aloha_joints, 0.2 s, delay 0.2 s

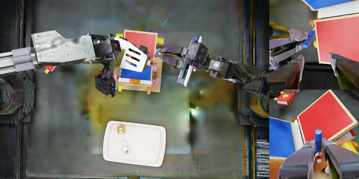R joints -21 -7 60 -2 -39 3, 137 -76 150, 30 91 -27, 95 -32 -3, 8. L joints 15 6 4 0 49 128, 129 -17 210, 12 -49 -86, 44 81 -40, 33. Camera -6 -4 846, 4 1 -100, 1 -100 -1
[0.255, 0.109, 0.063, 0.008, 0.851, 2.226, 0.52, -0.372, -0.121, 1.046, -0.041, -0.685, 0.053, 0.13]

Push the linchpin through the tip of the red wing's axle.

[0.255, 0.109, 0.063, 0.008, 0.851, 2.226, 0.51, -0.374, -0.119, 1.051, -0.039, -0.694, 0.049, 0.00]
